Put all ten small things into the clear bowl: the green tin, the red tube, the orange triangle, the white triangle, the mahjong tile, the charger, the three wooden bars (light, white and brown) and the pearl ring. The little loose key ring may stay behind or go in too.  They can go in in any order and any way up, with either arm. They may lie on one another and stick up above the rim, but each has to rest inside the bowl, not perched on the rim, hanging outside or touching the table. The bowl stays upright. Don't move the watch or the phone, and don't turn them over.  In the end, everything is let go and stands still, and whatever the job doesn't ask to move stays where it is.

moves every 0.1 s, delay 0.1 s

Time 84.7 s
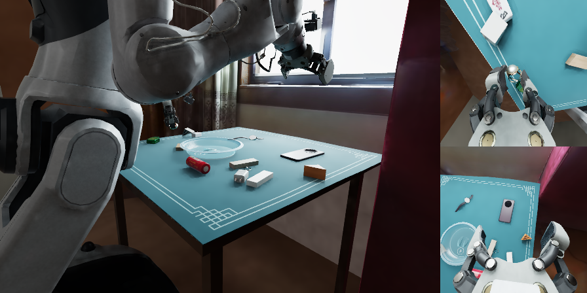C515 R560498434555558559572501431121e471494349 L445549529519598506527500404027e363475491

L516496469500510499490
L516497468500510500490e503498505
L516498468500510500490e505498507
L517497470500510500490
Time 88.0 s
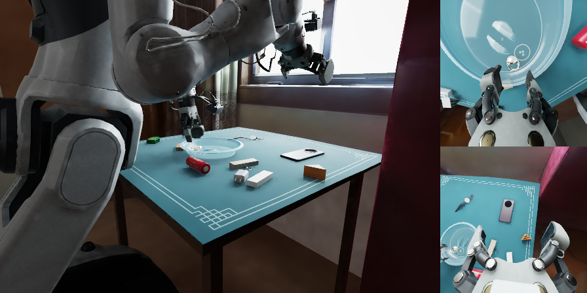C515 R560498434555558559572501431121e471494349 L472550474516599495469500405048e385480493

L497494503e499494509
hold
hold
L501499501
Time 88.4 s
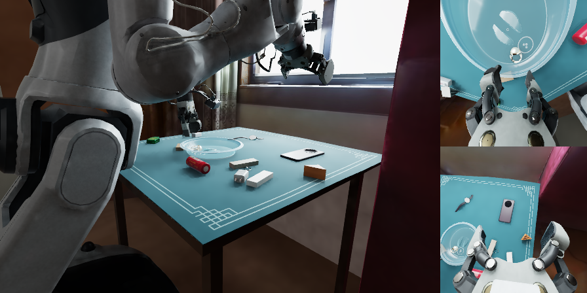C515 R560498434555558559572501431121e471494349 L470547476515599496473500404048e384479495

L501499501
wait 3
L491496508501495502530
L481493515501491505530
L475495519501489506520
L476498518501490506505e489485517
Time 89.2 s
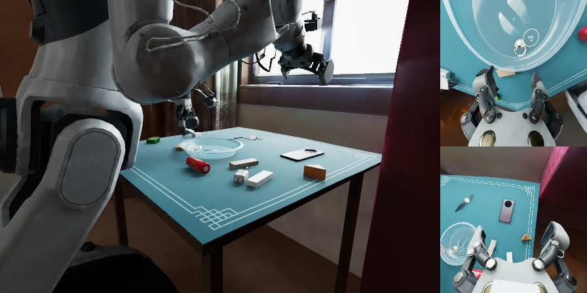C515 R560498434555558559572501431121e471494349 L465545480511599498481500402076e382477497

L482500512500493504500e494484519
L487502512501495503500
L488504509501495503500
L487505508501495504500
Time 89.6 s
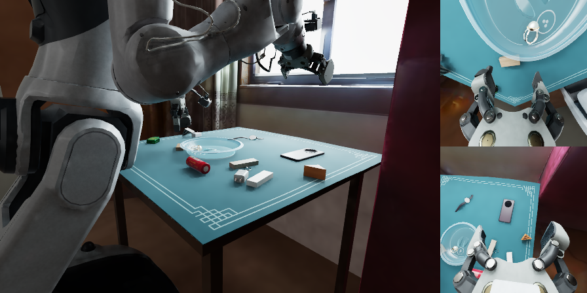C515 R560498434555558559572501431121e471494349 L459545485506600499491500400079e379473502

L488505507500496503500e499488513
L493507505500497502500e503487515
L496507506501498502500
L498508502500497502500
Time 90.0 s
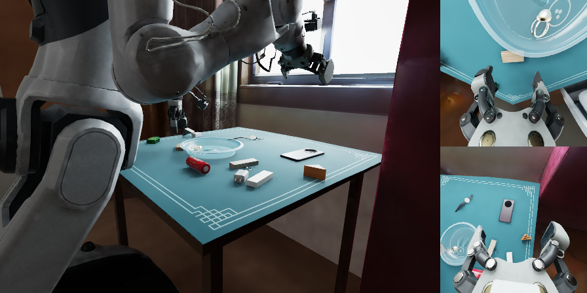C515 R560498434555558559572501431121e471494349 L455547487503600500497500400079e378470505

L498507501500497502500
L499507499e507494508
L499507499500498502500e508493510
L499504503
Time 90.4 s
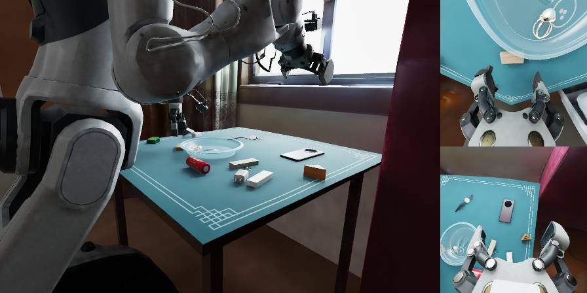C515 R560498434555558559572501431121e471494349 L455550487501600500500500400079e380469506

L500502502
hold
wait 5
L501512499500499500500
L501524499500497500500
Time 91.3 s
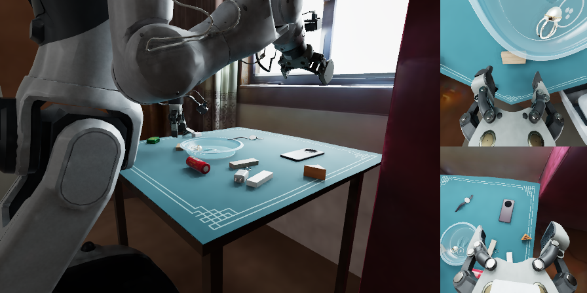C515 R560498434555558559572501431121e471494349 L455551488500600500501500400079e382469507

L499528498
L498524499
L498518499e505500501
L498514499e504498503
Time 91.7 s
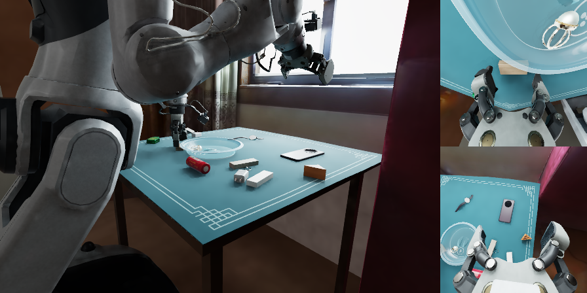C515 R560498434555558559572501431121e471494349 L456560487500600500504500400079e383471505

L499506502500500500460
L500502502500500500460
L500500501500500500460
L500500502501500500460
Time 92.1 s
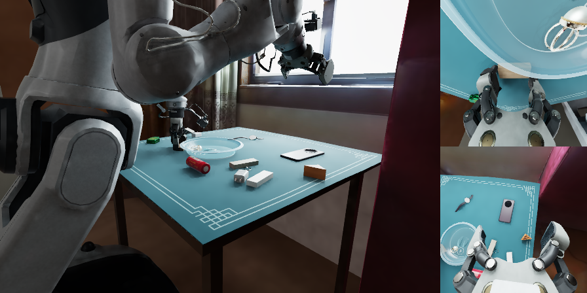C515 R560498434555558559572501431121e471494349 L455563487500600500504500400061e384471505

L500500501501500500460
L500500501500500500460
L492495505
L484491510
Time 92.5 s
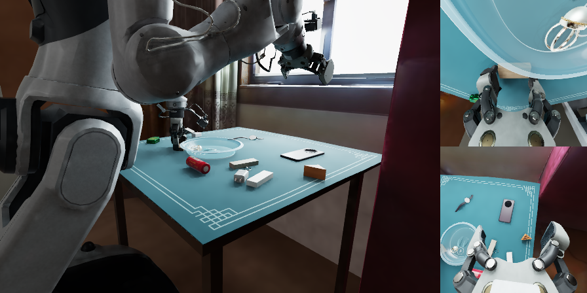C515 R560498434555558559572501431121e471494349 L455563487499600500503500400061e384470506

L488478508
L496468502
L513463492500508499490
L523464487501516499490
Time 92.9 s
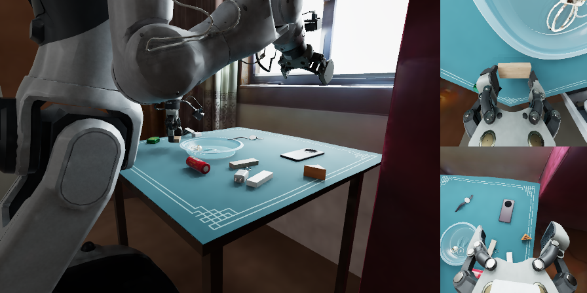C515 R560498434555558559572501431121e471494349 L451554489498600499502499400061e380466509

L519478490501512498490e517493509
L508492496500504498490e508494507
hold
hold
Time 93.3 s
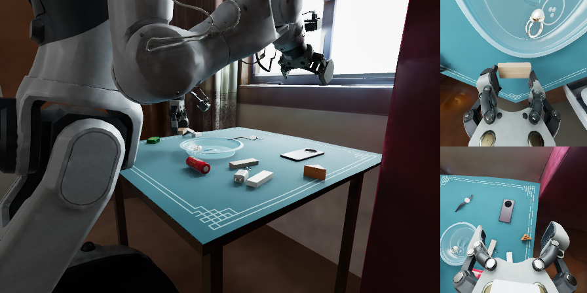C515 R560498434555558559572501431121e471494349 L456546486500600500489500401061e385464511

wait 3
L511496493500505500490
L522493485500511500490
L530493480500514500490
L529496480501514500490e539498501
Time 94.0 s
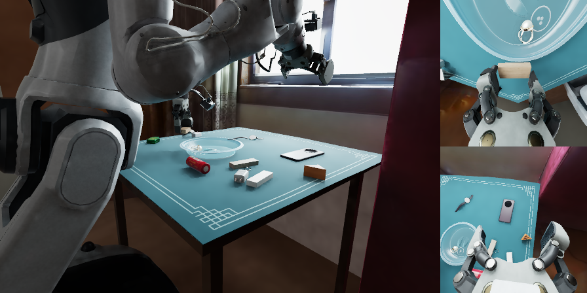C515 R560498434555558559572501431121e471494349 L462545482500600499480499402061e391465511

L530498479501514500490e540495501
L530499480501514500490
L529504480500514500490
L527509481500514500490
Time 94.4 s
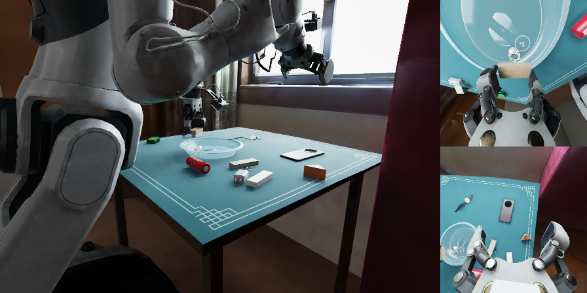C515 R560498434555558559572501431121e471494349 L473544473500600500460500408061e405465510

L521520486500513500490e531496493
L515528489500513500490e527495494
L506529498502510500490
L502526500501506500490
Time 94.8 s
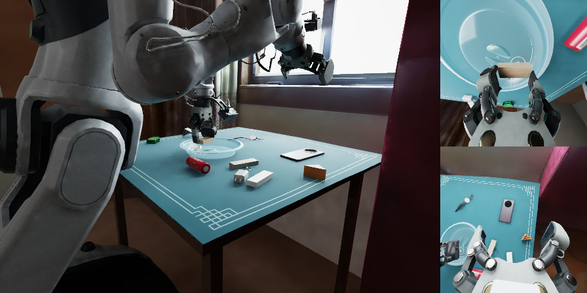C515 R560498434555558559572501431121e471494349 L481552467500600499444500417061e416465506

L499520501
L498516500
L499508499500500500514
L498504498500501501513e504498500
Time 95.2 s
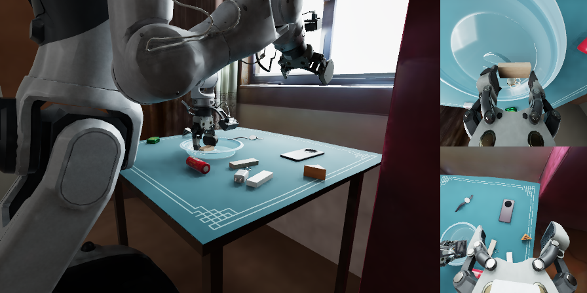C515 R560498434555558559572501431121e471494349 L481559468500600500441500419061e418467504

L499501499500501500511e504497501
hold
hold
hold
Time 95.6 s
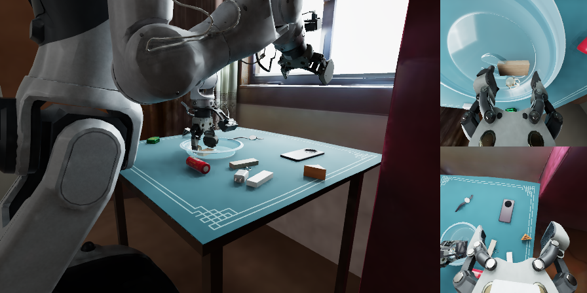C515 R560498434555558559572501431121e471494349 L481560467500600500440500420072e418466504

hold
L500485500
L500470500
L493463509499508499500
L483465518498516497500
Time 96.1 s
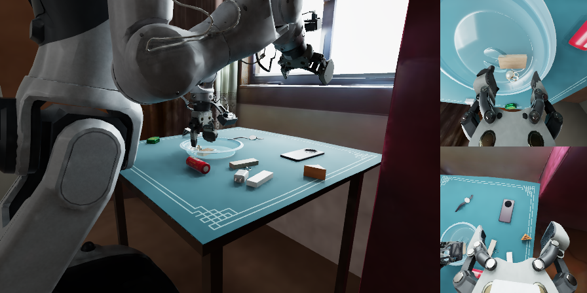C515 R560498434555558559572501431121e471494349 L480553468500600500438500421072e417464507

L486480515499510498500
L495493505e498490508
Le504495502
hold
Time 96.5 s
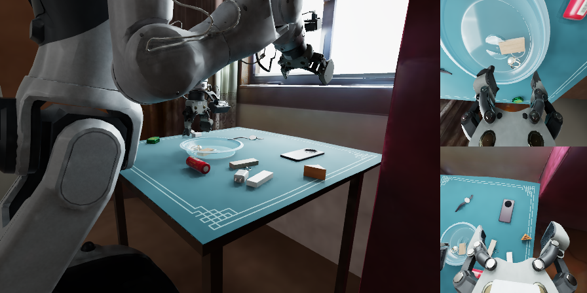C515 R560498434555558559572501431121e471494349 L476546472502600498430500429072e412458513

hold
hold
L490498508500505500495
L481497516499511499495
L475496523499513499500
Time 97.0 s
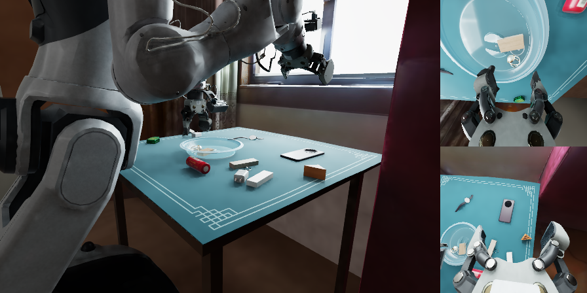C515 R560498434555558559572501431121e471494349 L474545473502600497426500433070e410456515

L474496523499513499500
L474497523498513498500
L474498523498513499500
L473498524499512499500
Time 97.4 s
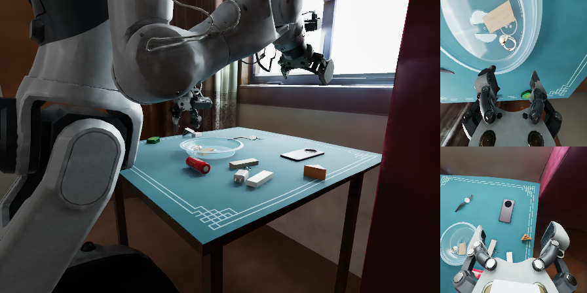C515 R560498434555558559572501431121e471494349 L464544482504600494414500449068e398450521

L475498524499513499500
L473499524498513499500
L474499524498513499500
L473500524498512500500
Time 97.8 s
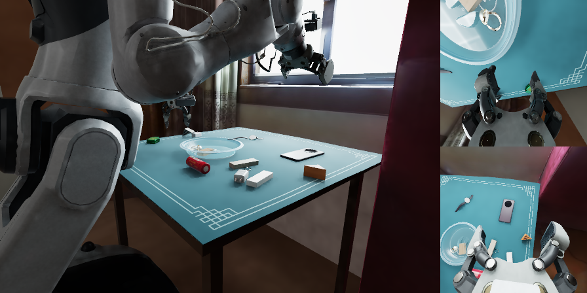C515 R560498434555558559572501431121e471494349 L453543491504599490406500467068e387443524

L474500523498512500500
L474500524499513500500
L473500525499513500500
L473501525498512500500
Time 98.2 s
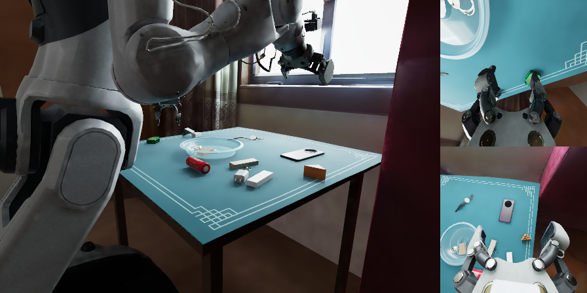C515 R560498434555558559572501431121e471494349 L443543500503599486401501486068e378437524

L473501526498512501500e489480502
L473502525498512501500e493480502
L476501525499512500500
L483501517500507500500
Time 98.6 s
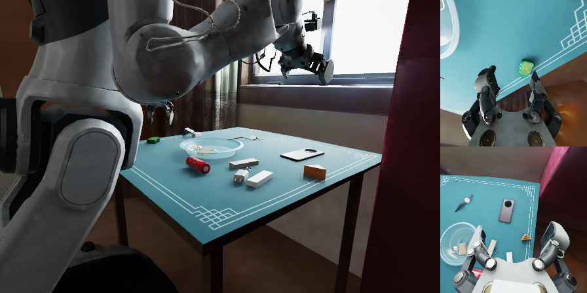C515 R560498434555558559572501431121e471494349 L433543509500598482400501505068e373431525

L487503513500506501500
L488505511499507501500
L488505512500505500500
L490503509500504500500
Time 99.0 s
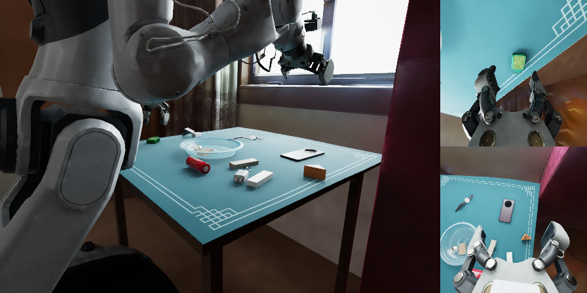C515 R560498434555558559572501431121e471494349 L428545514498598481401500515068e372429524

L494502505e503494502
L497504503500502500500e507496503
L498506503500503500500
L497507502500503501500
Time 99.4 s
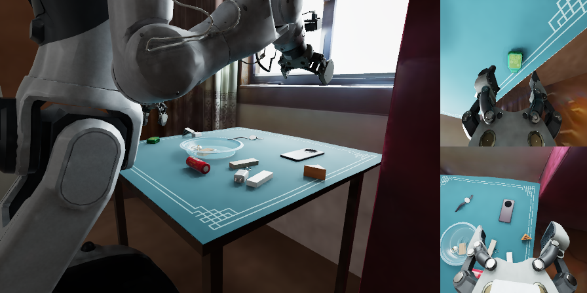C515 R560498434555558559572501431121e471494349 L425546515497598480402501518068e372427525

L498506501500503501500
L499507500500503500500
L499508500500503500500
L498505499
